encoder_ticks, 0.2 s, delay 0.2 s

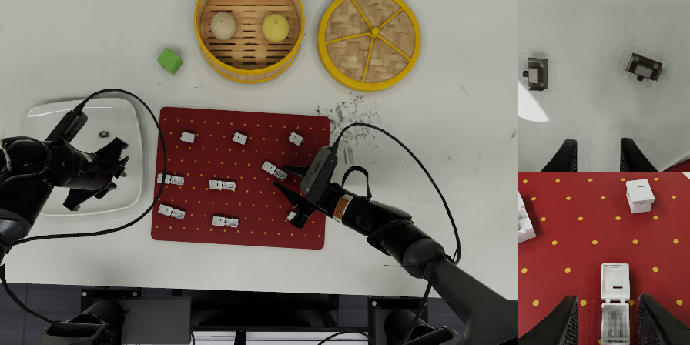R joints 21 105 -33 -55 -40 22, 291 -49 39, 37 74 -57, 89 -45 -1, 30. L joints -4 97 -56 -2 57 -56, 280 283 50, -6 -3 -100, 82 -57 -3, 21. Camera 267 6 696, 5 0 -100, 3 -100 1
2290,3247,1675,1426,1587,2295,30,2007,3147,1408,2024,2692,1408,21

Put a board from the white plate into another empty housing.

2291,3246,1696,1463,1580,2259,30,2075,3114,1430,2032,2673,1504,21
